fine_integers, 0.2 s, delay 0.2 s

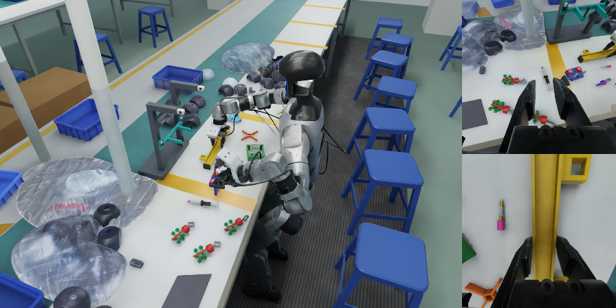R 342 -111 19, -1 25 -97, 100 -1 -1, 32. L 213 267 191, 79 -19 -59, -24 -97 0, 24. Camera -34 966 893, 22 -75 -63, -96 -28 0
34232,-11135,1873,-20969,-20733,-2560,3202,21349,26684,19055,26865,-3278,13723,2394

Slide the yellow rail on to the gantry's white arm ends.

34243,-11377,4996,-21000,-20777,-2710,0,21339,26704,19033,26859,-3246,13717,2400
